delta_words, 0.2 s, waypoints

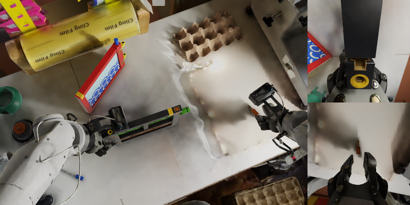R 342 1032 287, -29 87 41, 82 0 57, 30. L -131 993 199, 43 89 17, 36 0 -93, 19. Camera 1063, 0 95 30, 100 0 0

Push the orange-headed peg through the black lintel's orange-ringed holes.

R left 4 down 6 away 2 tipaway 0 close 1 L right 0 tipaway 0 close 15
